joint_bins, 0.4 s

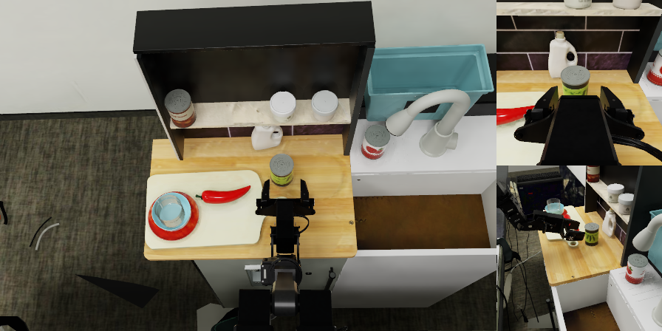R joints -1 7 62 0 -51 0, 322 -4 58, 94 -1 -34, -1 -100 1, 55. Camera -1 0 937, 39 7 -92, 1 -100 -7

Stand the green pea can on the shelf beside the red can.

130 135 130 131 116 128 255
